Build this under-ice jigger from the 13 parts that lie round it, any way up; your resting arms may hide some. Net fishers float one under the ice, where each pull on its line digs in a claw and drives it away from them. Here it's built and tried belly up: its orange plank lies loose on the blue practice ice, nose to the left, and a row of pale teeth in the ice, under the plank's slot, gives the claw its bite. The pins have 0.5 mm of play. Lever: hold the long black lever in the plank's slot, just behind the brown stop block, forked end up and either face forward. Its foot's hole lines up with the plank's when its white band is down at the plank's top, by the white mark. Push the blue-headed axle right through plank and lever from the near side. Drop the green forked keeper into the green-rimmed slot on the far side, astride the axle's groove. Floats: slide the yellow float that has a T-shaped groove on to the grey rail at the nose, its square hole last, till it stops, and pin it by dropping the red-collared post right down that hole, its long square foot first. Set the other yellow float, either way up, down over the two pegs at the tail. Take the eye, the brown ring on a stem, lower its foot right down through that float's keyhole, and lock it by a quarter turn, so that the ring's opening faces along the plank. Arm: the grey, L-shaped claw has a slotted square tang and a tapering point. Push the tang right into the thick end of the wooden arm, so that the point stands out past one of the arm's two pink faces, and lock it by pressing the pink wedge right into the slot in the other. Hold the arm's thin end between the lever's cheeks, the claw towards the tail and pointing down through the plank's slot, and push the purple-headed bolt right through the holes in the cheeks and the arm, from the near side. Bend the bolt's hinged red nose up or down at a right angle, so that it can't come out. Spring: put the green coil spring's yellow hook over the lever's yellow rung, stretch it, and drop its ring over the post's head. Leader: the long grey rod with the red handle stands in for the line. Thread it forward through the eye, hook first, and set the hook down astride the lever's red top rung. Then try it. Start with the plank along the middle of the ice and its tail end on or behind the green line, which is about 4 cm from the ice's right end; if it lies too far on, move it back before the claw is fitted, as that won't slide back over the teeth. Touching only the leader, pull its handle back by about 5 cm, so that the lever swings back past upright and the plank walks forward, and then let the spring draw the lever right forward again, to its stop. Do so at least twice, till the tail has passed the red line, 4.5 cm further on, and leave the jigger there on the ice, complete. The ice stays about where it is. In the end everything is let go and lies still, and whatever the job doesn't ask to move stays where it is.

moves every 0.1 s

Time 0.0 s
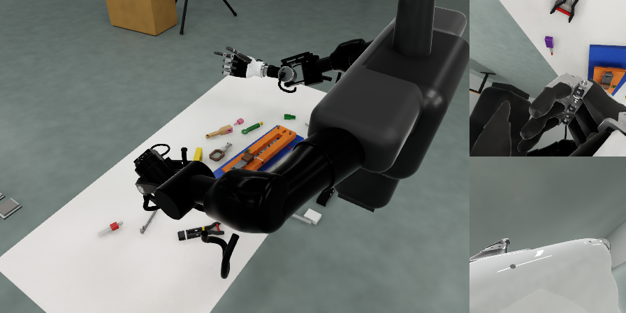C541 R484641559426433494452547574096e591629523 L479665415576556532448523582093e504599339

L500477500500500500464
L500455500500500500464
L497466500501500502487
L497489499
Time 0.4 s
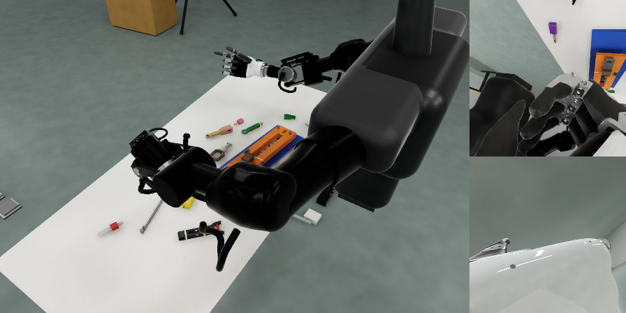C541 R484641559426433494452547574096e591629523 L480653415576556532448523583058e505596338

hold
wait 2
L499505498498500501500e500500500
L498520494493501505500e499501501
L496539489488503510500e497501503
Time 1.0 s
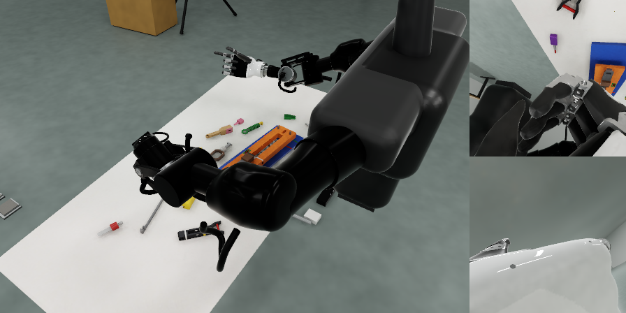C541 R484641559426433494452547574096e591629523 L478660412573563527448526581058e505596338

L494552485485505515500e496502505
L491556483484508520500e495503506
L491556483484511522500e494503507
L492551487486513524500e493503508
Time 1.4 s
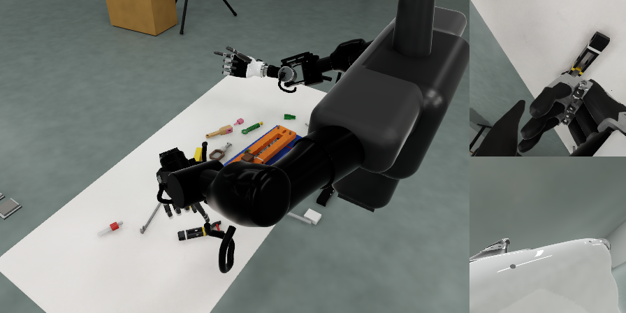C541 R484641559426433494452547574096e591629523 L474684403552586501448531580058e503597340

L494541495491515525500e493503508
L499531505496518524500e494503508
L505522514500518522500e493503509
L514514522505517518500e493502509
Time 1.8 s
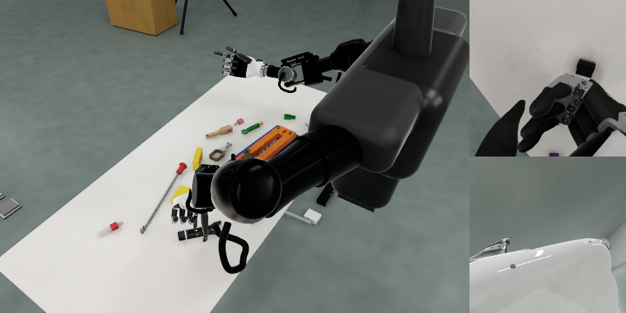C541 R484641559426433494452547574096e591629523 L474698403517598487460519590058e500598343

L520506527508516514500e494502509
L523501527510513510500e495502508
L524498523510510506500e496501506
L521496518508507504500e497501505
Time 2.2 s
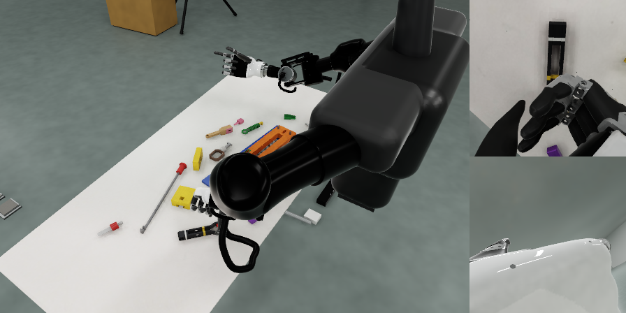C541 R484641559426433494452547574096e591629523 L483698412502600497474503597058e499598346

L513496512505504502500e498501503
L506498506502502500500e499500502
L501500502
hold
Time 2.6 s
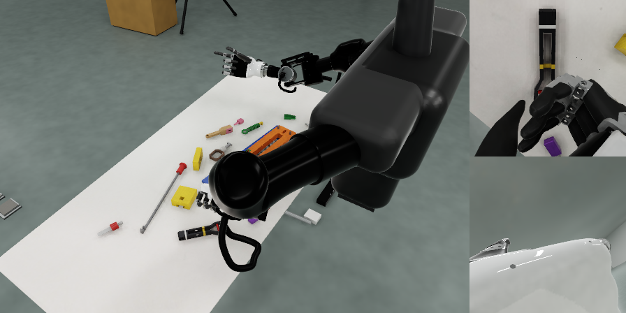C541 R484641559426433494452547574096e591629523 L485698414501600500477500597058e498598347

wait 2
L501504501
L500507501
L500509501
L501509501
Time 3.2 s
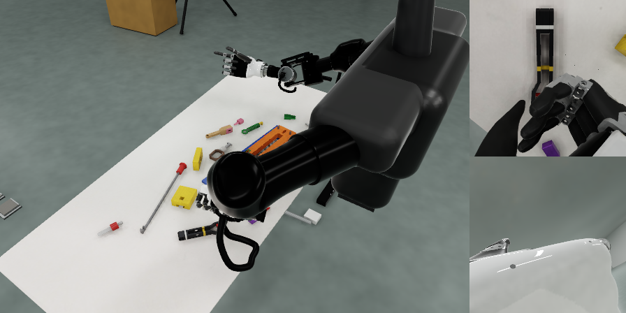C541 R484641559426433494452547574096e591629523 L484700415501600500477500597058e497600348

L501508501
L501507500
L501505500
L501504500
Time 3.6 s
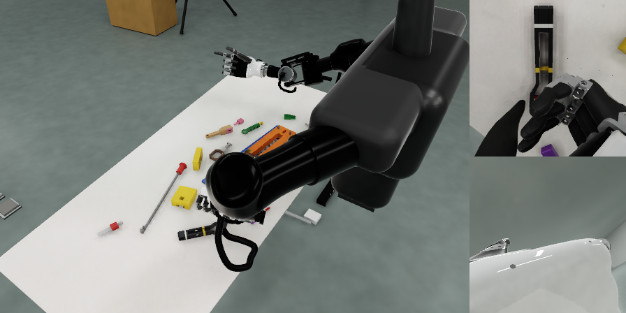C541 R484641559426433494452547574096e591629523 L484702415501600500477500597058e497601349

L501505500
L501505499
L501505499
L500505500
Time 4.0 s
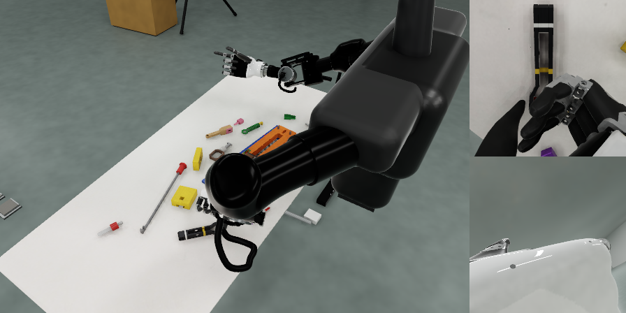C541 R484641559426433494452547574096e591629523 L484704415501600500477500597058e496602350

L501505500
L501505500
L501505499
L501505499
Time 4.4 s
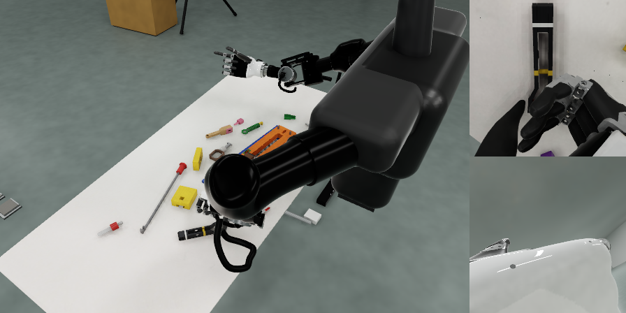C541 R484641559426433494452547574096e591629523 L484705415501600500477500597058e496604351

L501505499
L501505500
L501505500
L501503500
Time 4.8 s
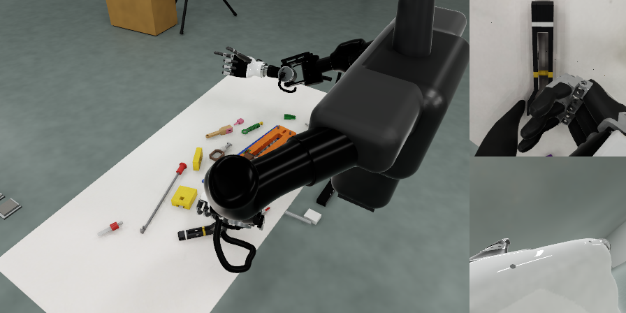C541 R484641559426433494452547574096e591629523 L484707415501600500477500597058e496605352

L501502499
hold
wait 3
L500500500500500500460
L500500500500500500460
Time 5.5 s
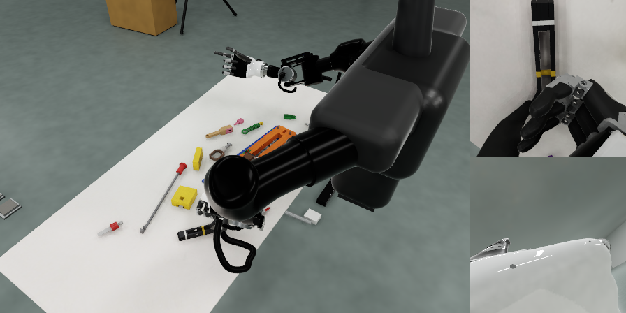C541 R484641559426433494452547574096e591629523 L484707415501600500477500597038e496605352

L500500500500500500469
L500500500500500500468
L500500500500500500468
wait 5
L500489500
